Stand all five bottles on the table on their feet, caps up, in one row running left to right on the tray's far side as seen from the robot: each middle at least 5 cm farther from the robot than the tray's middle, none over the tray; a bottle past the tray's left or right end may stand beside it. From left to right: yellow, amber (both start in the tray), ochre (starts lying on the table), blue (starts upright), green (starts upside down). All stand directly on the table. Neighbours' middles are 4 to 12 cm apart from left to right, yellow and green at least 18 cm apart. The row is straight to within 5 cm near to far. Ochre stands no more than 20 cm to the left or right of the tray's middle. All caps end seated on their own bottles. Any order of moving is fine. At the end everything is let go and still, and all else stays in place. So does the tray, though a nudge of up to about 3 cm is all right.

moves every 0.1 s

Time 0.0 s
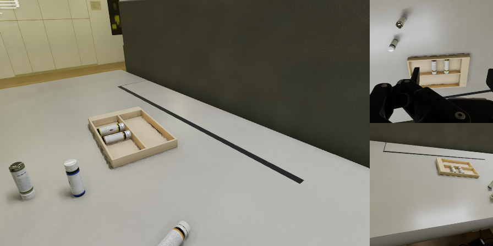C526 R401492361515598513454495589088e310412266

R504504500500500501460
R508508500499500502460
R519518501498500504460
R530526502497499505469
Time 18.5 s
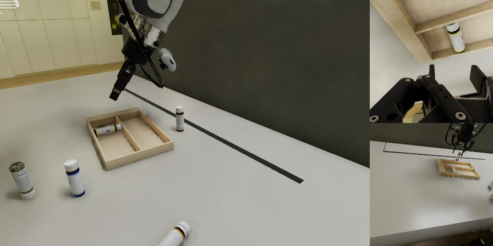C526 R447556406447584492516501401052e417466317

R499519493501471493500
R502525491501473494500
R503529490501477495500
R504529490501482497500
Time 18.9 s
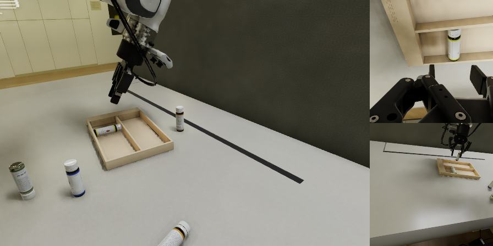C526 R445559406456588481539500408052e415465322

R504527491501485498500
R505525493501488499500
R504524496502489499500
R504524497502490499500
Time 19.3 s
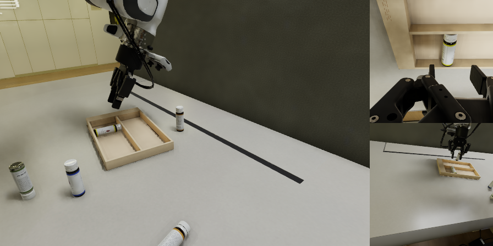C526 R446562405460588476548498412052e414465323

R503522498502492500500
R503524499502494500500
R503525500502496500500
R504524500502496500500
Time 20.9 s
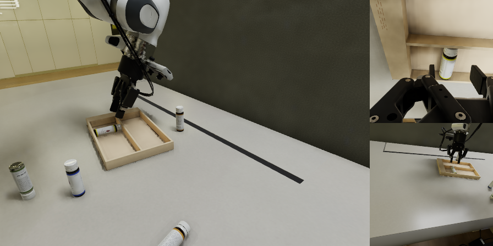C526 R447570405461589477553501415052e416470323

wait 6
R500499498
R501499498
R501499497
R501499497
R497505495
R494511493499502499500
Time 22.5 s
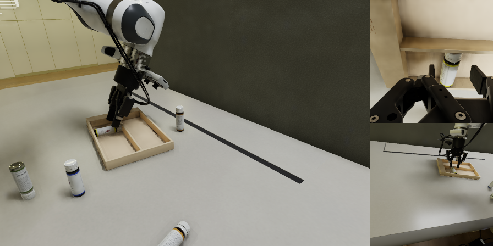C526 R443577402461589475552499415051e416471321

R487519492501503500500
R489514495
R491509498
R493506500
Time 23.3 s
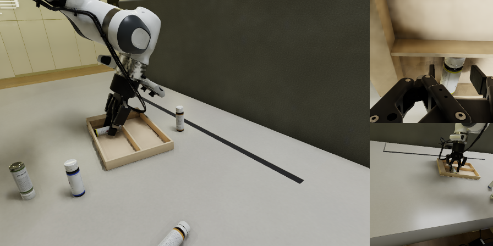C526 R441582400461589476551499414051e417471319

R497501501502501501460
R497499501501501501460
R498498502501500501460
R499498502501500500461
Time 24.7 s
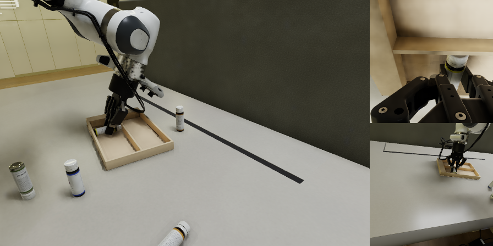C526 R440581400461589478550500413024e418470317

R499470499501501499490
R499454497501502498490
R502449495502505492490
R504450494504508487490
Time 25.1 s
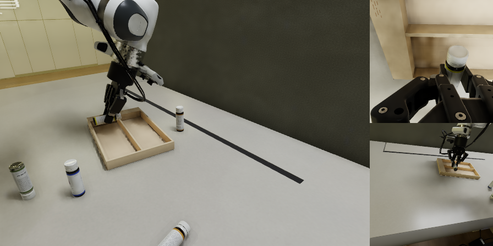C526 R441571403462591483546502411024e418465313

R507465494505511482490
R509480492506512479490
R512492493505513478490
R514497494505514478490
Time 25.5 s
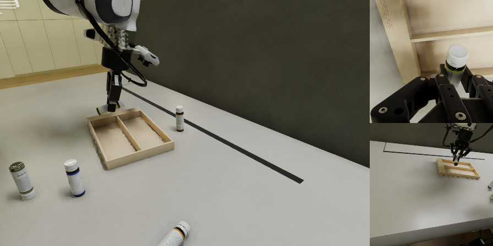C526 R444565405479598495534503406024e417453305

R519498497504514477490
R525498498503514476490
R530496500502515475490
R533495502501515475490
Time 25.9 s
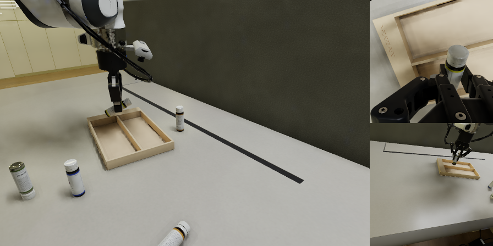C526 R450566406499600503520503402024e415448304

R536493504500515474490
R538492507500515474490
R539490509499516473490
R541489510499516473490
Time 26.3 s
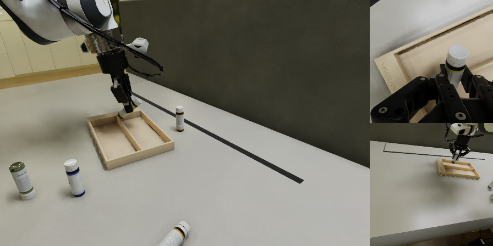C526 R459567408523597502505501400024e411444310

R543488512499516473490
R544487515499515473490
R544487516498515473490
R544487515496516473490e478508548
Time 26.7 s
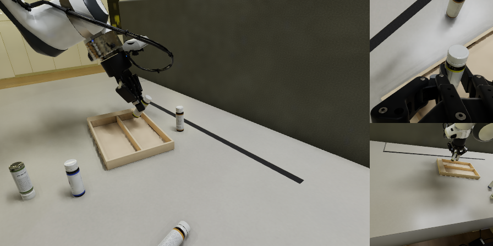C526 R468567411545589496491500400024e407444321

R542487513495517473490e478513549
R540487515494517473490
R537489515494516473490
R534492515494516474490
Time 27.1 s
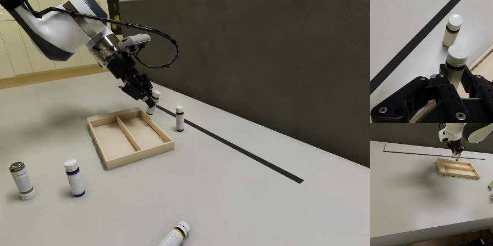C526 R476564413563576483475499403024e401448332

R531497514493516475490
R528499512492516475490
R523508511492515477490
R519514511493513480490
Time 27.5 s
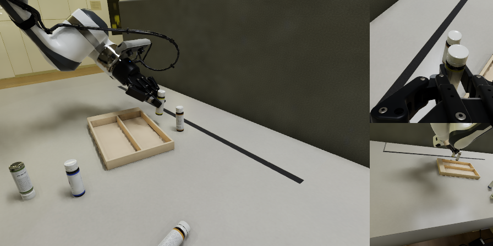C526 R481566414574559468461498408024e397458343

R515516510494511483490
R514511508496508487490
R512508507497506490490
R511504506498504492490
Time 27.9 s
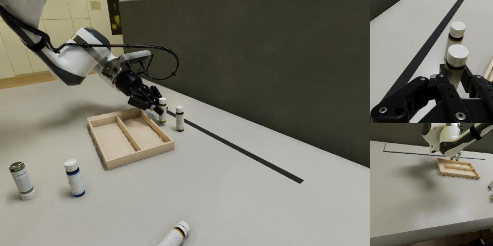C526 R483572415577551461455499411024e394470350

R510501505498503493490
R508501505498503494490
R506500505498503494490
R505500505498502495490
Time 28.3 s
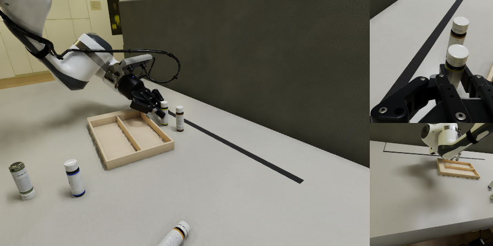C526 R484575415577550460454499411024e394475351

R505500505498502495490
R504499505498502495490
R504499504498501496490
R503499503498501496490
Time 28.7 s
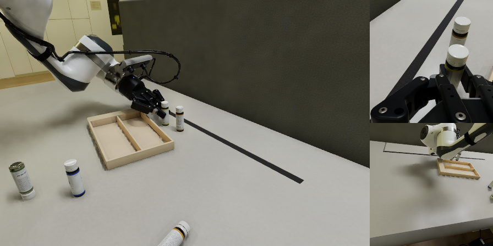C526 R484575416577548459453500412024e393477351

R503499503498501497490
R503499503499501497490
R502499503499501497490
R502499502
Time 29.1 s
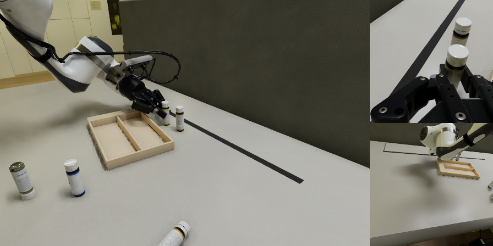C526 R485575416578547458453500412024e393478352

R501499502
hold
hold
hold
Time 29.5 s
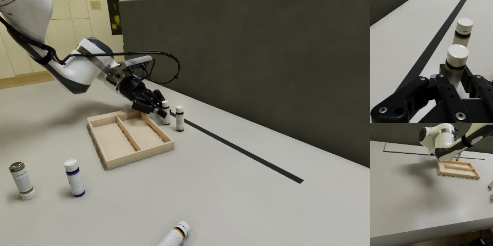C526 R485575417579545458453500412024e392480353

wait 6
R499501499
R499502499
R499502499
R499503499
R499503499499500501514
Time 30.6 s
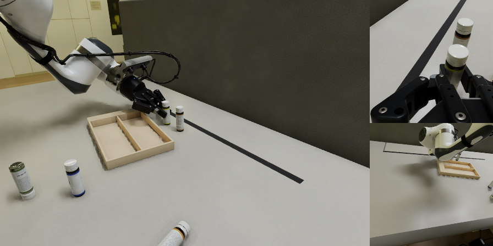C526 R485575417579545458453501412024e392480353

R499503499499500501512
R499503499499500501512
R500502499500500501505
hold
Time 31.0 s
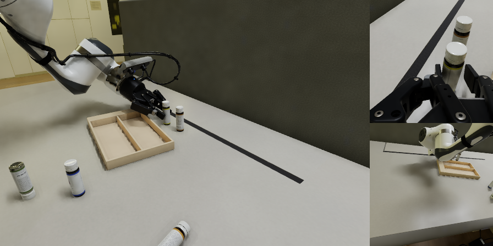C526 R485575416578545458452500412036e392480353

hold
hold
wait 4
R496496503500500500520
R491492506500500500520
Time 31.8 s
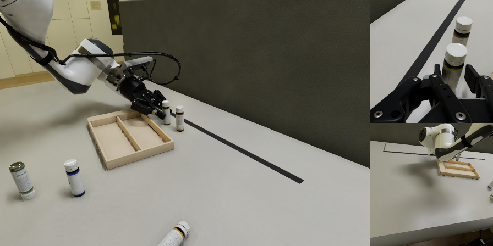C526 R485575416578546457452500412043e392480353

R480483511500501500518
R469474516500502500507
R463472508500507500500
R462473498499512500500
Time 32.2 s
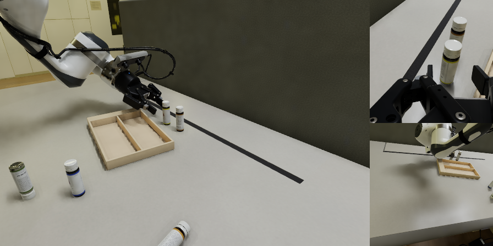C526 R478571419576547455449500414055e390478354

R463481481500516501500
R466489469500518500500
R472493467501517499500
R471495462501516499500
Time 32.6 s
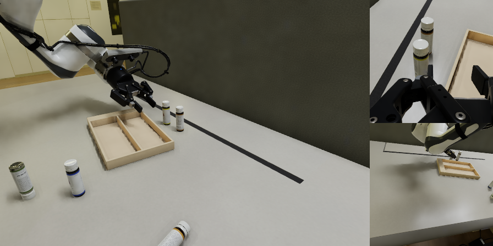C526 R470569413567548443436498423055e388475355

R468495459501516499500
R466493456501516499500
R465491454502516499500
R464490453502516498500
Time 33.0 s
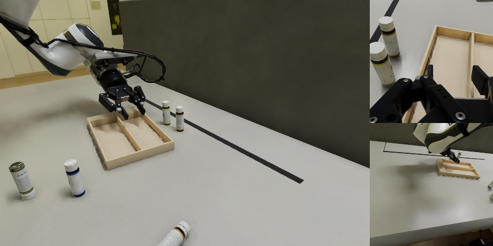C526 R462570402556549433424498435055e389472354

R464489452501516498500e504459487
R463488451501516498500e503460487
R464487451501515498500
R466486450500515497500
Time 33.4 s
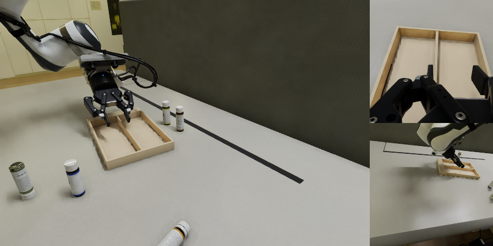C526 R452570391543552426414497448055e391465351

R467486449500515496500
R466487448500516496500
R465487449500516497500
R464487450500516497500
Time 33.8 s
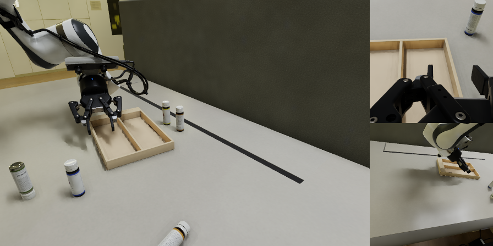C526 R444570378530552420407497463055e393458347

R464486450500515497500
R465486451500515497500
R465487451500516497500
R466488453501517497500
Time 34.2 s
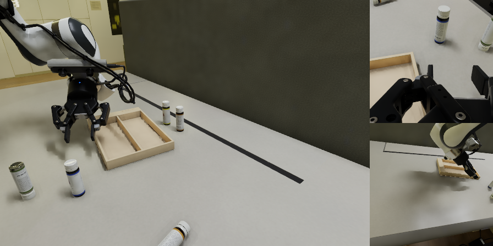C526 R434570366516552416402496480055e396453342

R470489459501515496500e499468480
R473490464502514496500e499470481
R477490469502513496500
R481491472501512496500
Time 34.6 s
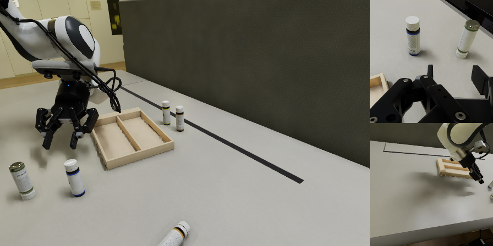C526 R427569357502553415400496495055e397448338

R485491476501510496500
R488493478501510496500
R489493481501510495500
R490493483501509495500
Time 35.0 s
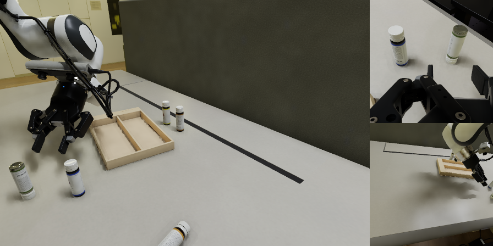C526 R424569353493553416400496506055e398446335

R491493484501509496500
R492493485500508496500
R492493485500508496500
R492494485500508496500
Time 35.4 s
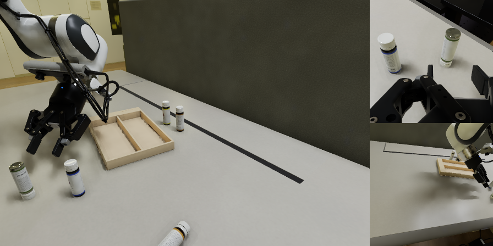C526 R422569351486554417401496514055e399445333

R493494487500505496500
R495493489500503496500
R496493491500501496500
R497493492500501496500
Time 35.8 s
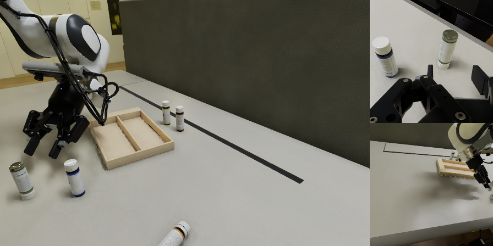C526 R421569350483554418402496517055e400445332

R497493492499500496500
R497493492499500496500
R498494493499500496500
R499495495
